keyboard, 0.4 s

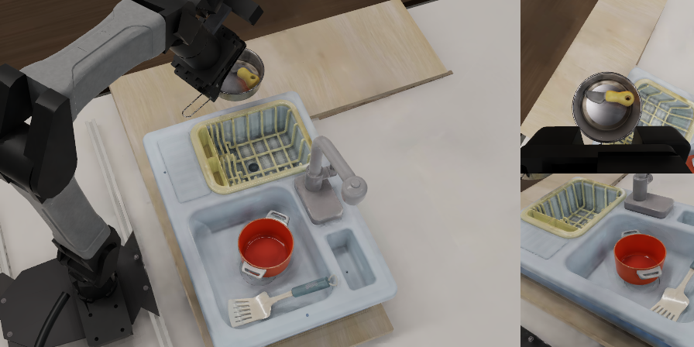R -87 875 689, 29 89 34, 75 1 -66, 17. Camera 1041, 0 85 52, 100 0 0

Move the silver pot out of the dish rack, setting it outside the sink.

> a20 f24 w36 x17
